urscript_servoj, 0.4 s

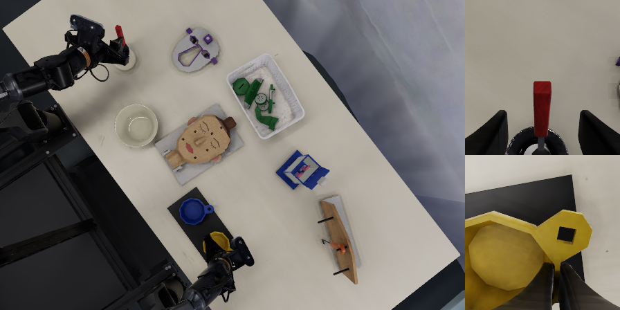R joints -3 84 -27 1 39 5, 177 -309 51, 0 0 -100, -19 -98 0, 4. L joints -3 72 -36 47 32 -72, 307 343 177, 60 36 -71, 51 -86 -1, 45. Camera 348 -131 1175, 3 3 -100, 80 -60 0
servoj([-0.0573, 1.4637, -0.4680, 0.0156, 0.6809, 0.0886]) # right
rq_move(246) # right
servoj([-0.0497, 1.2600, -0.6340, 0.8146, 0.5532, -1.2625]) # left
rq_move(141) # left

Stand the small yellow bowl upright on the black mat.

servoj([-0.0610, 1.5157, -0.4337, 0.0147, 0.6046, 0.0741]) # right
rq_move(255) # right
rq_move(140) # left
